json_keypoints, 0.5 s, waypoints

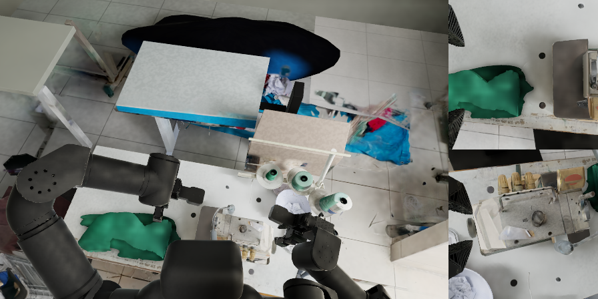R 266 -242 293, 10 29 -95, 94 -35 0, 36. L 330 181 373, 2 18 -98, -99 13 0, 78. Camera 31 -49 1401, 46 2 -89, 4 -100 0
{"right": {"points": [253.3, -276.8, 407.3, 239.6, -232.3, 293.2, 292.3, -251.7, 293.1]}, "left": {"points": [328.2, 159.5, 490.8, 282.1, 187.3, 373.0, 378.8, 174.1, 372.5]}}

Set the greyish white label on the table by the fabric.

{"right": {"points": [225.3, -312.3, 402.5, 212.6, -268.1, 288.2, 265.0, -287.4, 288.6]}, "left": {"points": [330.7, 132.3, 491.3, 287.6, 147.3, 372.0, 373.5, 130.4, 371.0]}}
